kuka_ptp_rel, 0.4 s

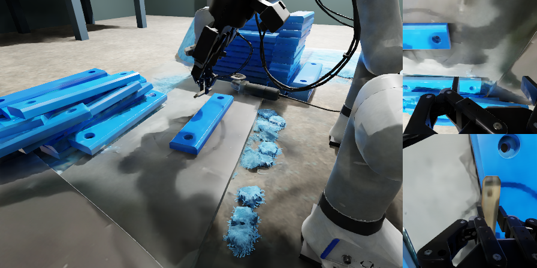R joints 7 26 4 -107 -3 133 -74, 627 -152 94, 0 0 -100, -100 5 0, 24. L joints 4 -58 -1 -160 0 126 -5, 360 292 349, 41 4 -91, -16 99 -2, 87. Camera 94 724 501, 45 -72 -54, -85 -53 0

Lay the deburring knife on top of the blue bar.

R: PTP_REL {A1 1.28, A2 -5.77, A3 3.41, A4 -9.91, A5 -1.26, A6 4.03, A7 -5.69}
R: GRIP(0.0)
L: GRIP(87.6)
